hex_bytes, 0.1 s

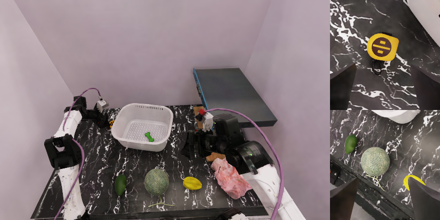R 83 549 304, -61 60 52, 79 41 46, 76. L -408 759 634, 54 67 51, 66 4 -75, 81. Camera 856, -2 73 69, 100 3 0

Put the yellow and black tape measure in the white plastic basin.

8008008008008008001E47F37F780D7EC8028160CE
